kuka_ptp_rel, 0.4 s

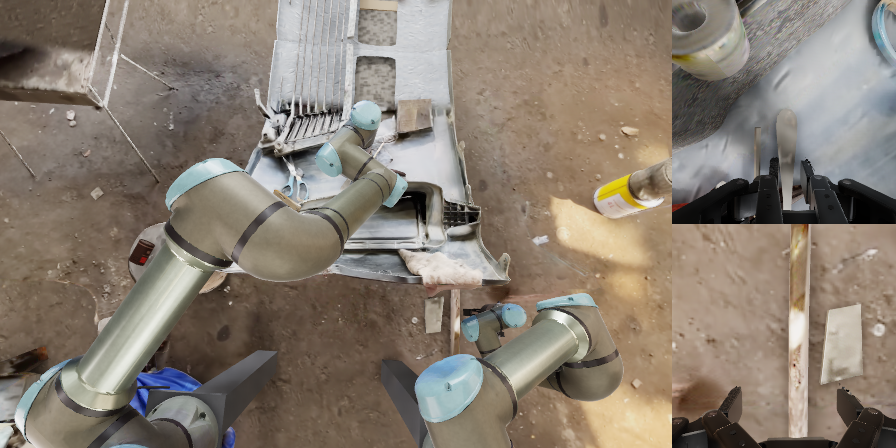R joints 23 31 69 -190 -90 -67, 275 -593 210, -1 0 -100, 0 100 0, 87. L joints 55 -14 59 -127 -91 -7, 683 -37 622, -14 8 -99, 46 89 1, 23. Camera 286 -15 1715, 21 1 -98, 7 -100 0

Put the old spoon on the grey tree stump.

R: GRIP(87.6)
L: PTP_REL {A1 0.16, A2 0.08, A3 -0.04, A4 -0.24, A5 -0.41, A6 0.24}
L: GRIP(0.4)
